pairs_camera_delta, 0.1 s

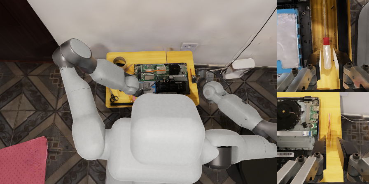R 356 -102 1301, -3 -30 95, 100 -4 2, 20. L 45 45 1319, 27 28 92, 4 95 -30, 19. Camera 1285, 0 -30 -95

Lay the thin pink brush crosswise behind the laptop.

R: grip=+1 | L: position x=+0 y=-1 z=-3 rotation rx=+0.0 ry=-0.1 rz=-0.1 grip=+7
